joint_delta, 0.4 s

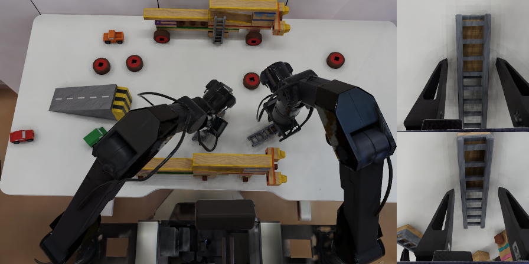R joints 24 128 -77 39 1 85, 322 -186 46, -1 0 -100, -87 -49 1, 47. L joints -46 137 -86 15 5 -11, 346 -7 29, 31 -22 -92, -57 -82 0, 52. Camera -1 33 954, 32 0 -95, 0 -100 0

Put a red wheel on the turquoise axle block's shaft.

R500500500500500500501 L501513509482501498497
